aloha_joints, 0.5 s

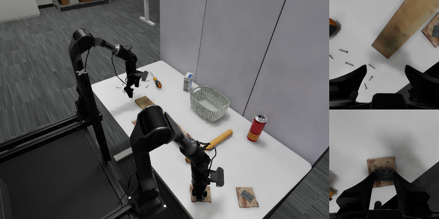R joints -18 88 -25 -14 25 37, 190 -390 20, 8 -13 -99, -69 -72 4, 45. L joints -3 92 -49 0 49 49, 269 287 78, 1 0 -100, -75 -66 0, 99. Camera -171 -643 840, 43 61 -67, 82 -58 1
[-0.056, 1.610, -0.861, -0.008, 0.855, 0.859, 0.99, -0.317, 1.533, -0.434, -0.241, 0.430, 0.645, 0.46]

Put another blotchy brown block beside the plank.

[-0.056, 1.610, -0.861, -0.008, 0.855, 0.859, 1.00, -0.314, 1.500, -0.435, -0.209, 0.457, 0.609, 0.59]
